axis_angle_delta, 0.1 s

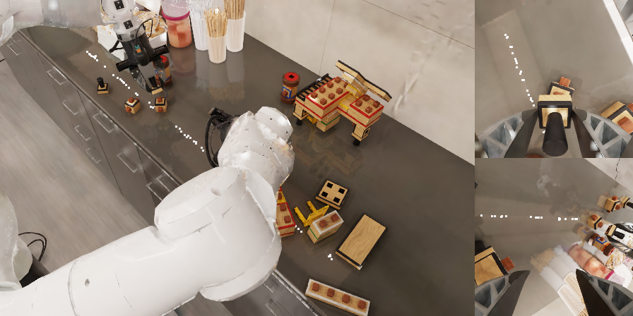R 535 31 130, 25 71 -65, -33 70 63, 45. L 531 334 76, 7 -28 -96, -93 34 -17, 30. Camera 133 -458 807, 42 46 -78, 74 -67 0

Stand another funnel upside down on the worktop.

right position: -1.0 0.9 0.3; rotation: 0.90 0.41 -0.14 10.4; gripper: 4.4
left position: -0.3 -2.6 0.9; rotation: -0.92 0.16 0.37 9.4; gripper: 0.0
